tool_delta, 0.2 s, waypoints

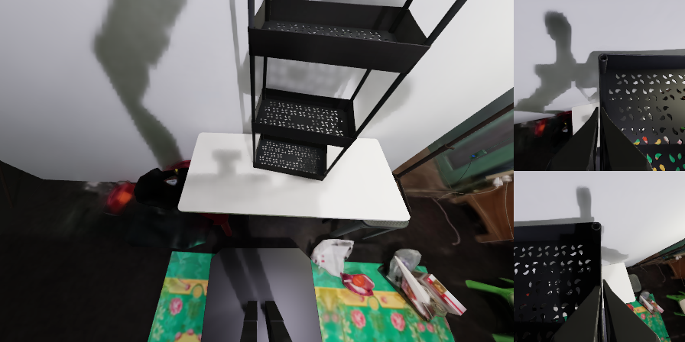R 327 -111 424, 13 74 66, 98 1 -21, 3. L 1 -120 494, 16 70 70, 98 0 -22, 3. Base. Camera 676, 0 87 50, 100 0 0

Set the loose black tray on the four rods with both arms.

R491501509501500500497 L492499507500500500497 B500500500
